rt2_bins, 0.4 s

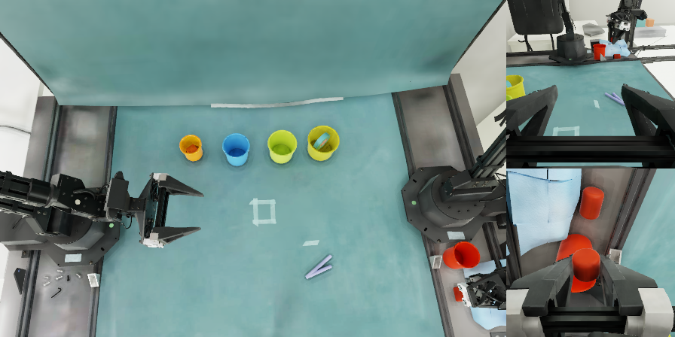R -195 -465 97, 23 3 -97, -18 98 -1, 23. L -30 145 219, -11 -99 1, -99 11 -1, 66. Camera -240 20 976, 37 0 -93, -6 -100 -2

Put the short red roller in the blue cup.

0 121 162 150 128 134 82 255 128 128 128 128 128 128 0
